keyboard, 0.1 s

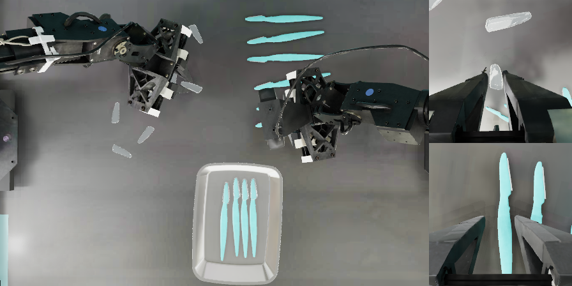R 118 844 52, -34 94 -6, -18 0 98, 22. L -72 827 118, 38 91 -15, 37 0 93, 12. Camera 870, -2 100 1, 100 2 0

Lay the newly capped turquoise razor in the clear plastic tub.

R> f2 L> d6 r1 s10 q3 x12
